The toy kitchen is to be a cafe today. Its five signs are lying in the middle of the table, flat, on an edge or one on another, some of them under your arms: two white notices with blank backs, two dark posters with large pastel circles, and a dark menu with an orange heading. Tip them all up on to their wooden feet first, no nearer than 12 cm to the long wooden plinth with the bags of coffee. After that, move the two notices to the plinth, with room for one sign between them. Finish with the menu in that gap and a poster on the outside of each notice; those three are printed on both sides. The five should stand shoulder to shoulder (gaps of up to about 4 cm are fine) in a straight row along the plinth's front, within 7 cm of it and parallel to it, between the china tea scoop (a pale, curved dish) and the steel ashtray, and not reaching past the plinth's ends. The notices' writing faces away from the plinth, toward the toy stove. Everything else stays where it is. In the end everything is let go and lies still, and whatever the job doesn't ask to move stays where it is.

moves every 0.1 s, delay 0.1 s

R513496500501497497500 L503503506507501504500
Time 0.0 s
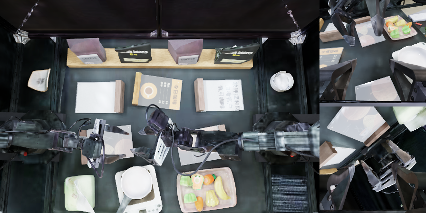C582 R481673247413549502467446423062 L475680243588547490515493599063

R526492500502495494500 L506506512513502508500
R546481500503492491500 L510508522521505515500
R560475500505489488500 L512508528526508521500
R570474500507488486500 L513508538528513525500
R573475500507489485500 L512508542527517527500
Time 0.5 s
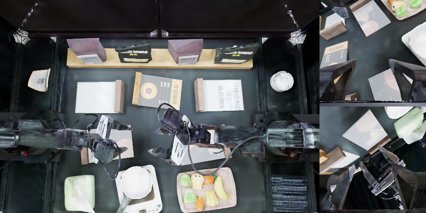C582 R498669247421561495469453417062 L476686250574567498530469590063

R575477500508490485500 L511507544521520528492
R576478500508491485500 L511507546518523528492
R576480500509491486500 L509505549514527528491
R576481501509492486500 L507505551511530528495
R576482501509493487500 L506504553507533527493
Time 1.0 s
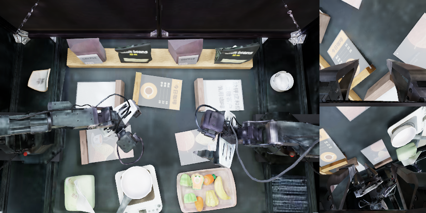C582 R531659247438578493473471408062 L479693269537593503577468555053

R576483501509493487500 L504504554505534527495
R574484500509492488500 L503503555503534525500
R572485499508492488500 L502501554502534524500
R558487499506493490500 L500504544501527519500
R545488500505494492500 L498506534501519514500
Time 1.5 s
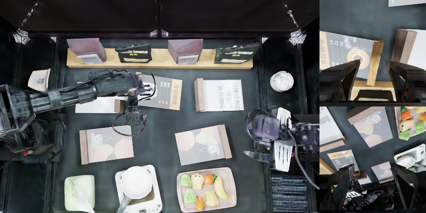C582 R565652247453588499478487403062 L480698290496600499600504501048

R524491499503496496500 L500501521501510506500
R508495499502497498500 L501496512501503501500
R500497499 L501492507
R497497499 L501491506
R497497498 L502491506
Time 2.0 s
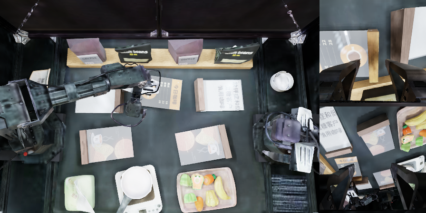C582 R574650248458591501480492402062 L480701296487599500598513488048

R497497498 L501491506
R497499498 L501492505
L501493504
L501494502
L501495501
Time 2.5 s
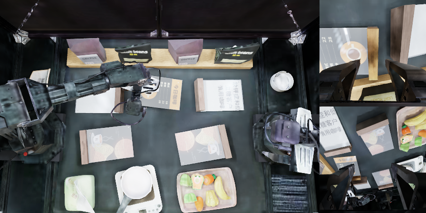C582 R574649247458591501482492402062 L480700297487599501599513489048

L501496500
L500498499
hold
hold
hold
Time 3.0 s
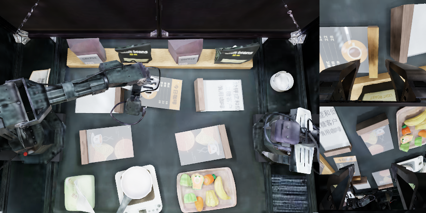C582 R573649247458591501482492402062 L480699297488599501599512489048

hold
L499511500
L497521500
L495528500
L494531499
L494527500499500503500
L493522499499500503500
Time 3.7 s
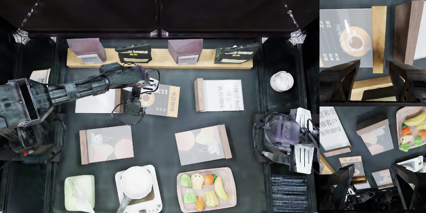C582 R573649247458591501482492402062 L480705298491600502599510488048

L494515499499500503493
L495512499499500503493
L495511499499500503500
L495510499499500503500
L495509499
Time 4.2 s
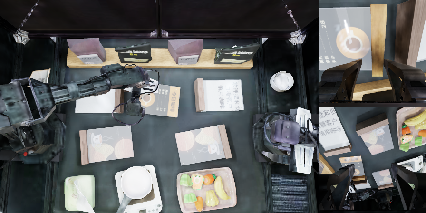C582 R573649247458591501482492402062 L480707298490599502599510488041

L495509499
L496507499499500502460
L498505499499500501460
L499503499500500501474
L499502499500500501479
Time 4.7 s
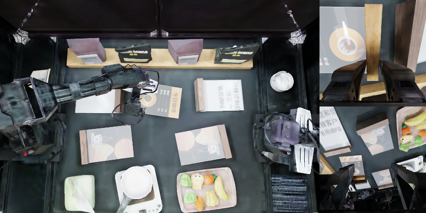C582 R573649247458591501482492402062 L479709298488599501599512488022

L499502499500500501479
L500502499500500500479
L500494499
L499487499
L500481499
L502474500
L505476501
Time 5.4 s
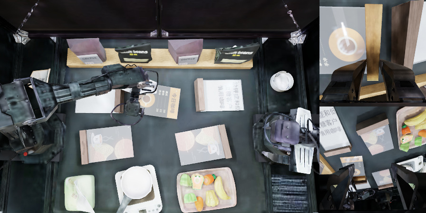C582 R573649247458591501482492402062 L477708297485599500598515488023

L508479502501501496490
L509482503502501495490
L509483503502500495490
L509483502502500495490
L509483502502500495490
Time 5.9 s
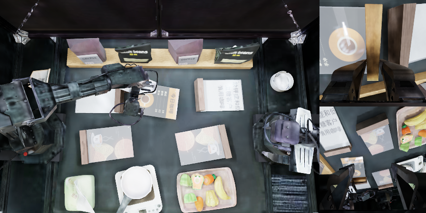C582 R573649247458591501482492402062 L476706297484599500598516488022

L507487502501500496490
L504493501
L502496500
L501498500
hold
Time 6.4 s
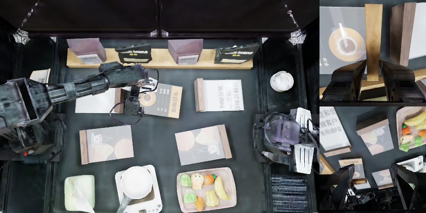C582 R573649247458591501482492402062 L478703297488599501599512488022

hold
hold
L502497495502494500490
L503493491503488500490
L504491484506479499490
L505491476508473499490
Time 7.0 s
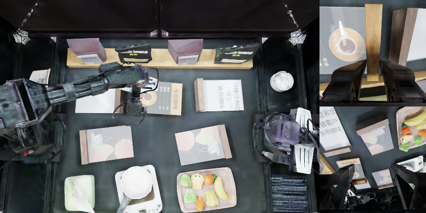C582 R573649247458591501482492402062 L479701296488599502599512500022

L502490473511471498490
L498491471513471499490
L498491474518474498490
L500491477522477496490
L504491482525481492490
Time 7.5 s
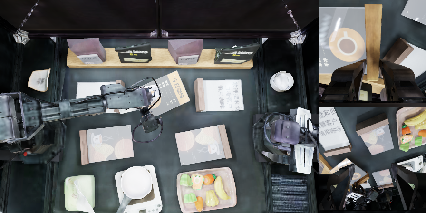C582 R573649247458591501482492402062 L480696285488598517588502547022

L507491485526484489490
L510496492526485485490
L513500497525486483490
L513508504523485482490
L512516509521485482490
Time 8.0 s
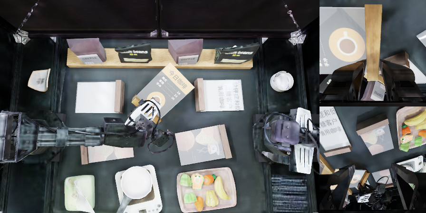C582 R573649247458591501482492402062 L485692280499587550567463565022

L508525510520484483490
L505528510519483483490
L502527506518484482490
L501525503517485481490
L500525501515488482490
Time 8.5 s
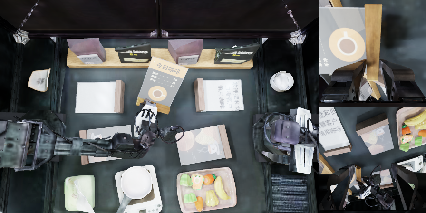C582 R573649247458591501482492402062 L489699283506569572528429565022

L499525500514490484490
L498524499510495491490
L497523498507499497490
L496520496504501501490
L495517494503501502490
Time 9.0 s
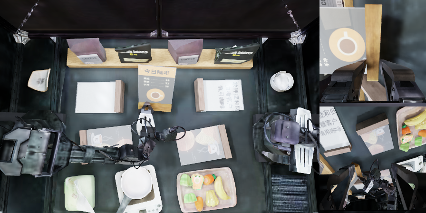C582 R573649247458591501482492402062 L490706282509558581504418558022

L495515493503501502506
L495515492
L495515492502501502508
L495514493
L495512496
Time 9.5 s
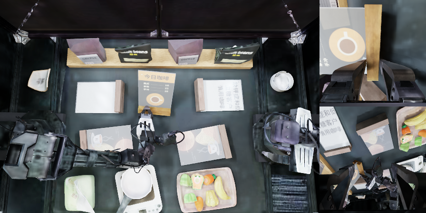C582 R573649247458591501482492402062 L489710279510557581505418557023

L495511498
L496510499
L496510499
L496510499
L496510499
L496510499
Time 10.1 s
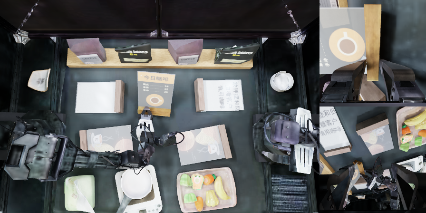C582 R573649247458591501482492402062 L489710278510556582505417556023

L496509500
L496508499
L496508499
L496508500
L496508500
L496508500
L496508500
L496508500
L496507500
L496507500
L496507500
L496507500
L496507499
R497509501498507497500 L496506498
R494519501496513493500 L495504496
R491534501494522488500 L495506495499499501509
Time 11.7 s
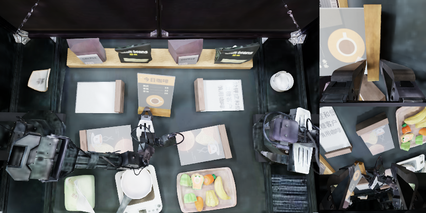C582 R573650247459591501476491403062 L489710278510555583506416555023

R489546500493529483500 L495508494
R488554499493535481492 L495509493499499501514
R488558498494538481492 L496511493
R489560497496539482487 L496508494500499501496
R490561497497539482491 L496507492500500501492
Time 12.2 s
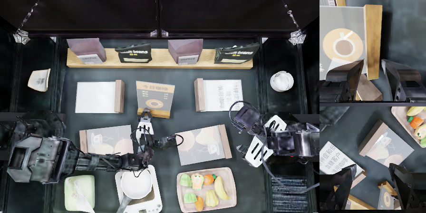C582 R566671247485599504428492431053 L489711276510555583506417555032

R492558496499538483495 L496506490
R494555496499538485500 L497505490
R498546497500527489500 L497505486
R501537498500518492500 L497505483
R504522500500509496500 L497504480
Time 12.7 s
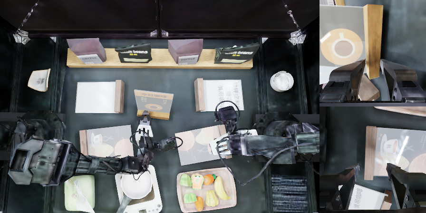C582 R562694244509600503403509478047 L488712274509555583506416554027

R505509501500504498500 L497504478
R505502502 L497501479499500500507
R505501502 L497498481499500500507
R505500502 L495488482497499500506
R505500502 L493478482495498499500
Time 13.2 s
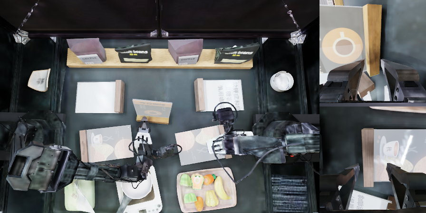C582 R562698244511599502402511483047 L486711267508555583506416555031

R505500502 L482464486489494495500
R502499501 L472452492483489491500
R501499501 L462447494478486489500
L456449495476486489500
L454451492476486488500
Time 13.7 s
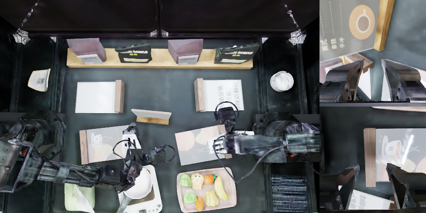C582 R563698244512599502402512484047 L476696259505572569491432572033

L454452490477486487500
L454453488477487487500
L454454488476488487500
L453456488476489486500
L453457489476489486500
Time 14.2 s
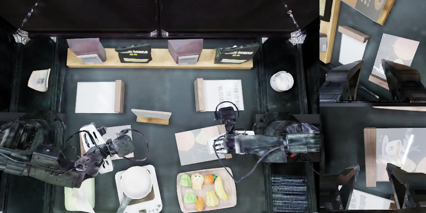C582 R563698244512599502402512484047 L456675253511592539464467587033

L453459489476490486500
L454460488476490485500
L455462488476491485500
L457463487477491486500
L465471490482493489500
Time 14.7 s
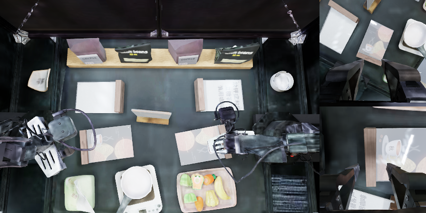C582 R563698244512599502402512484047 L435655246532595505448513585033

L473479492486495491500
L486491496492497496500
L495499499497498500500
L501503501
L502504501
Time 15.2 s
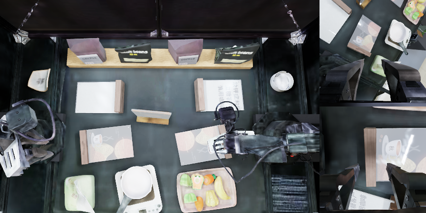C582 R563698244512599502402512484047 L426647243543590491446533577033

L503504501
L503504501
L502504501
L502502501
hold
hold
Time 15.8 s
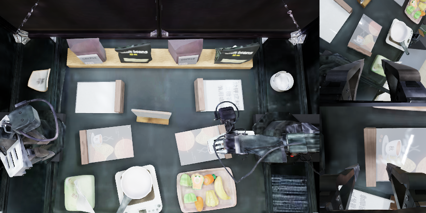C582 R563698244512599502402512484047 L427647243541591492445532577033

hold
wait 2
R502510500
R503520500
R503524500
R502523500
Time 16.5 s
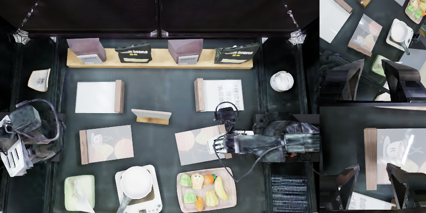C582 R563702245512599502402512484047 L427648243541591492445532577033

R501518501
R501513500
R501507500501500500493
R500504500501500500493
R501502500
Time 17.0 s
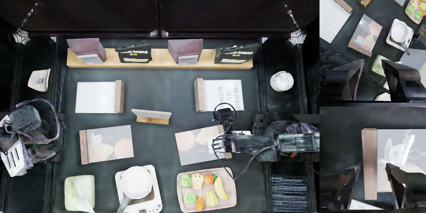C582 R564708245511599502402511483042 L427648243541591492445532577033

hold
R501502499
hold
R500501500500500500460
R500501500500500500460
R500500499500500500475
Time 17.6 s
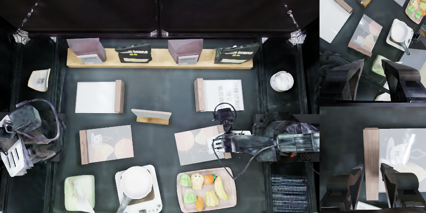C582 R564708245511599503402512484024 L427648243541591492445531577033

R500500499500500500478
R500500499500500500478
R500500499500500500478
R500494499
R500487499
R499481500
R496477500
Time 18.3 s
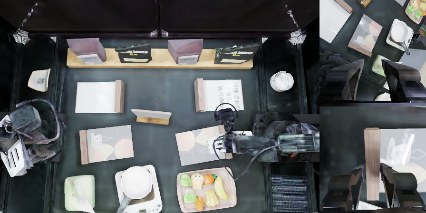C582 R566707245513599503402514484023 L427648243541591492445531577033

R494482500
R494489500
R494493500
R493494501
R493494501
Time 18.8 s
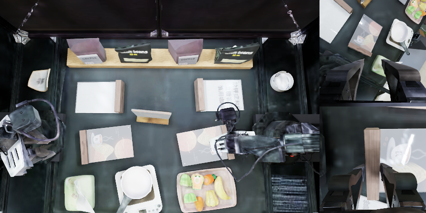C582 R566703245514599503402514484023 L427648243541591492445532577033

R493494501
R496496500
R498498500
hold
hold
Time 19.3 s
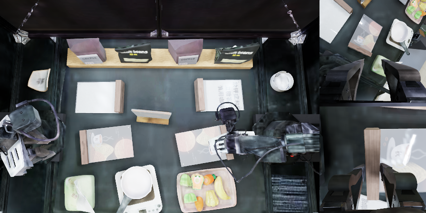C582 R564702245512599503402512484023 L427648243541591492445532577033

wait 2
R495498501499501503490
R492497502499501506490
R486497504499502511490
R482497505500503514490
R479499504500503517490
R478501504500504518490
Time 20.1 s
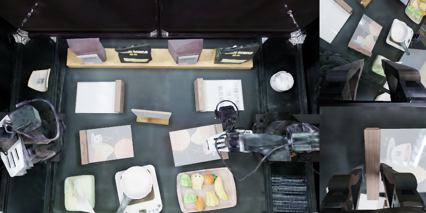C582 R558700245497600502401497486023 L427648243541591492445532577033

R476502503499505519490
R474502501499505520490
R474503500498505520490
R475504499497504519490
R476505499496505518490
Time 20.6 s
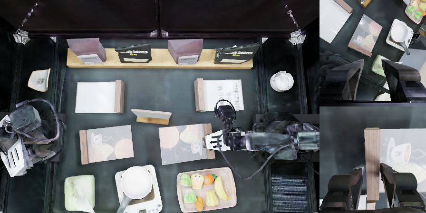C582 R545699246467594501406467492023 L427648243541591492445532577033

R476506501496506517490
R480510502496506516490
R482512502496506515490
R486514502497505513490
R488515502498504512490
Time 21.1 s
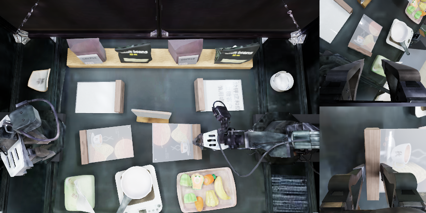C582 R534701245443582499418443502023 L427648243541591492445532577033

R491514502499504512490
R492514501500504512490
R491510501501504513490
R489506499502504513490
R488501500504503513490
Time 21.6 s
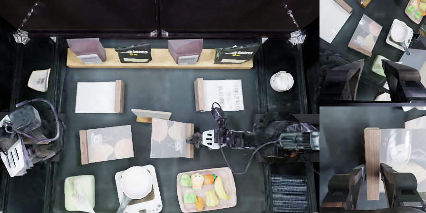C582 R528704246427569503432427508023 L427648243541591492445532577033

R488500501504504513490
R492505501504503510490
R497510501504502506490
R503513500503501502490
R506513500
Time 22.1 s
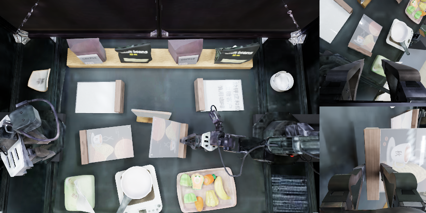C582 R522705247418556510445417509023 L427648243541591492445532577033

R510512499
R513512499
R514512498501499500505
R515512498
R514511498501499499507
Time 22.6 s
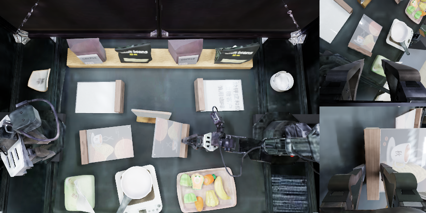C582 R524708246417555511446416508023 L427648243541591492445532577033

R514510498
R511507499
R510507500
R509507500
R509507500
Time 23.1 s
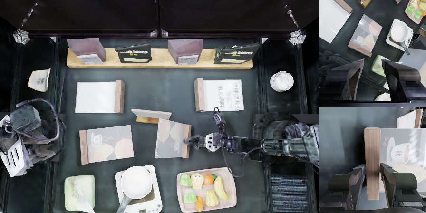C582 R526710246416554510447416508023 L427648243541591492445532577033

R509507500
R509507500
R508506500
R506506500
R505505500
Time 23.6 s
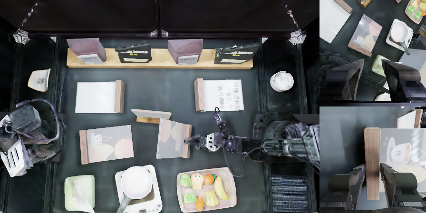C582 R526710246416554510447416507023 L427648243541591492445532577033

R504504500
R504504500
R503503499
R503503499
R503503499
R503503499
R503503499
R503503499
R502503500
R502503500
R502503500
R502503500
R504503500 L501514500498493505500
R506503500 L504526500497486510500
R507504499500500499508 L505548500496475518500
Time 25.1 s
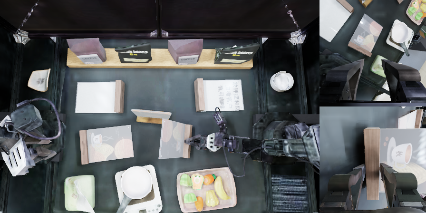C582 R527710246416554510447416507023 L427649244539592493440531573033

R507505499 L505563498495468523500
R506506499 L504572497496463526513
R506506499 L502574496497460526513
R507505499500500499514 L499574496499460524508
R508505500 L496572495500461522500
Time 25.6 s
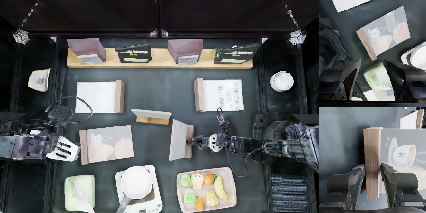C582 R530712245417554510446416507027 L431677243507600499403507525045

R507501499500500500496 L494560495500470517500
R511503499500500499493 L493548496500479512500
R512501499 L493528498500489506500
R513500499 L493512500500495503500
R515500499 L494504500
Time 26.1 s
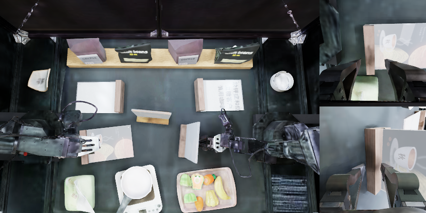C582 R534712245417555510446416507026 L431697241488599498401488490046

R516500499 L493502500
R515496499500500500506 L493502500
R513493499500500500506 L493501500
R511488500500500500505 L496500500
R508483499 L497500500
